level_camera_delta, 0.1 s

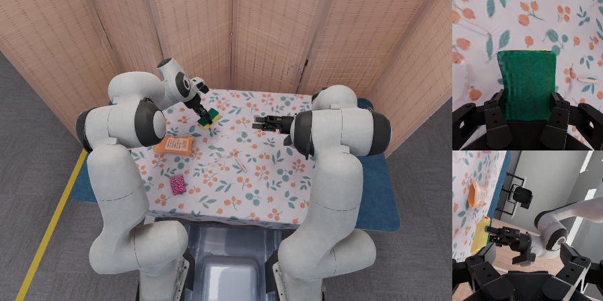R 117 888 658, -100 -3 7, 0 -94 -34, 85. L -94 995 760, 44 89 -14, 54 -39 -75, 53. Camera 1105, 0 86 51, 100 0 0

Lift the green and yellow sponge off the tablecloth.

R500500500500500500500 L515469468491495472477
